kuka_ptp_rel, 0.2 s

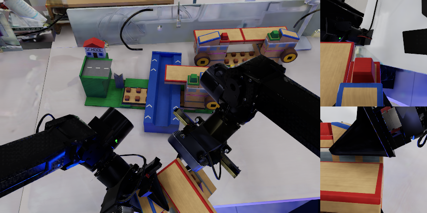R joints 29 97 85 -80 -45 -105, 208 -53 187, -39 61 -69, 77 63 12, 13. L joints -42 90 62 -48 59 134, 131 -8 153, -50 -73 -47, -23 64 -74, 31. Camera -2 0 710, 56 -2 -83, -2 -100 1

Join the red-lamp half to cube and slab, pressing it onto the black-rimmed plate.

R: PTP_REL {A1 0.19, A2 -0.22, A3 -0.42, A4 0.78, A5 0.00, A6 0.75}
R: GRIP(0.0)
L: PTP_REL {A1 -0.09, A2 0.17, A3 0.55, A4 -0.30, A5 0.48, A6 0.72}
L: GRIP(0.0)
